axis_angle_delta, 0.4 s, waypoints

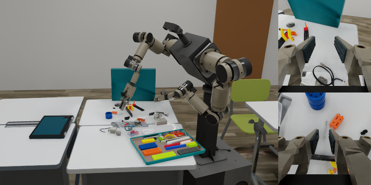R 497 -136 52, 44 1 -90, 11 -99 4, 21. L 244 -61 106, 4 -89 -46, -100 -4 -1, 38. Camera 993 1618 833, -32 -88 -34, -94 34 0

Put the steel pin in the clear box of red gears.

right position: 0.4 -0.1 -0.9; rotation: 0.24 -0.24 -0.94 9.1; gripper: 2.2
left rotation: 0.41 -0.40 -0.82 0.1; gripper: 3.9
